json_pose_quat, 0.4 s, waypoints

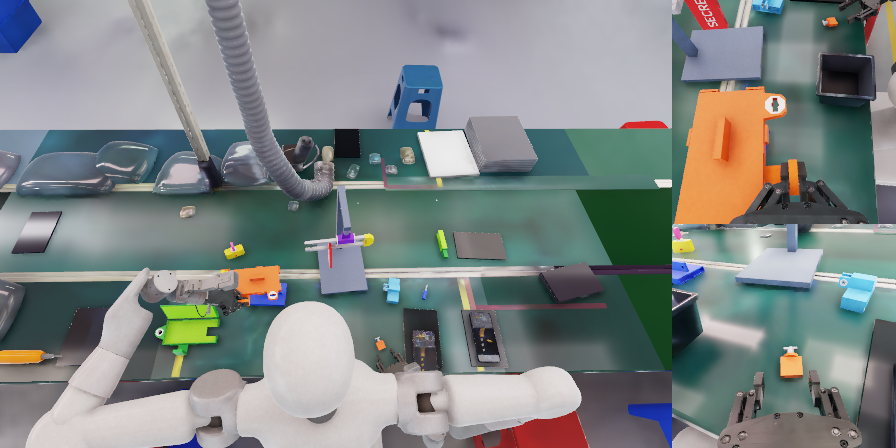R 171 -212 31, 88 37 -29, 38 -92 -3, 46. L 300 227 223, 11 -68 -73, -99 -12 -4, 8. Camera -97 -16 1244, 55 -3 -84, -4 -100 2
{"right": {"position": [0.171, -0.212, 0.031], "rotation": [0.128, -0.790, -0.147, -0.581], "gripper": 0.046}, "left": {"position": [0.300, 0.227, 0.223], "rotation": [0.230, 0.689, -0.624, 0.288], "gripper": 0.008}}

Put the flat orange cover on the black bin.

{"right": {"position": [0.151, -0.173, 0.052], "rotation": [0.259, -0.712, -0.219, -0.615], "gripper": 0.032}, "left": {"position": [0.301, 0.224, 0.223], "rotation": [0.207, 0.651, -0.655, 0.324], "gripper": 0.000}}
